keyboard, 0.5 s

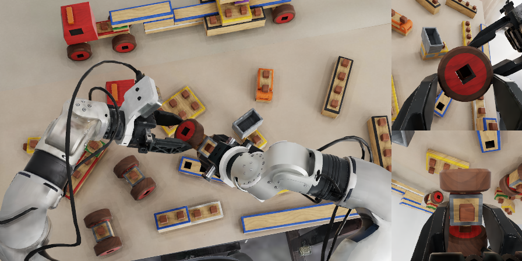R 22 789 230, -43 75 50, -57 20 -79, 31. L -24 764 248, 88 47 3, 23 -37 -90, 51. Camera 929, 0 95 32, 100 0 0

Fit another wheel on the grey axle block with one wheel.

R> x31 L> s1 x42
